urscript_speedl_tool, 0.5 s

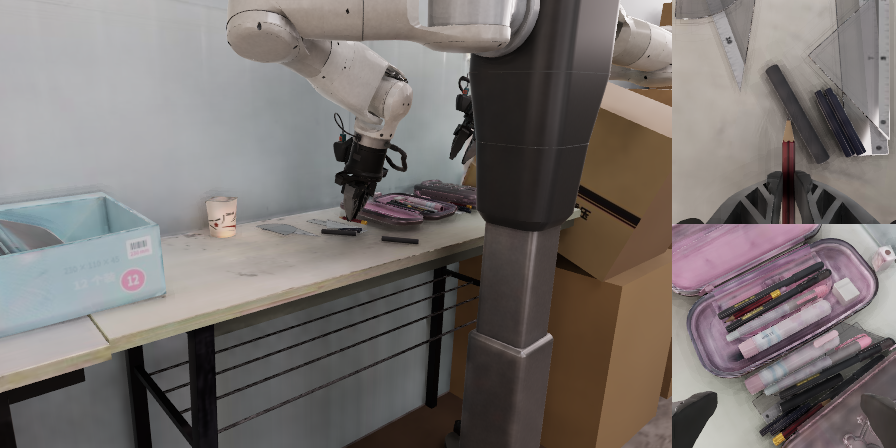R 320 173 1302, -46 89 -7, -14 0 99, 82. L 39 262 1040, -19 97 17, 66 0 75, 6. Camera 315, 0 26 97, 100 -1 0

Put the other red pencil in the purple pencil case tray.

speedl(in_tool([0.000, 0.000, 0.000, 0.00, 0.00, 0.00]), a=5) # right
rq_move(0) # right
speedl(in_tool([0.012, 0.131, -0.033, -0.13, -0.01, 0.06]), a=5) # left
rq_move(255) # left
